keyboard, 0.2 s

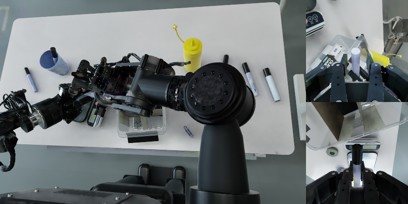R -269 668 197, -45 88 13, -30 -1 -95, 16. L -318 655 209, 52 64 56, 30 -76 58, 38. Camera 851, -16 95 25, 99 16 0

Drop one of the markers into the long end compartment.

R> a1 s1 x16 L> r1 w1
